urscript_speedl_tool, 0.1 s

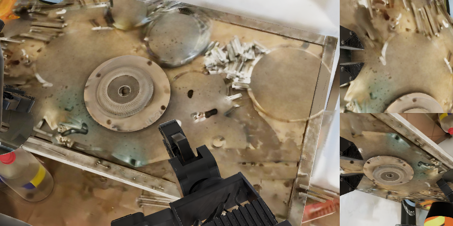R -31 603 242, -31 59 75, -23 -81 55, 23. L -322 683 355, 20 92 33, 85 1 -53, 24. Camera 700, -4 91 42, 100 5 0

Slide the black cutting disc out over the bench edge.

speedl(in_tool([0.000, 0.000, 0.000, 0.00, 0.00, 0.00]), a=5) # right
rq_move(195) # right
speedl(in_tool([-0.014, -0.001, -0.005, 0.00, 0.00, 0.00]), a=5) # left
rq_move(199) # left
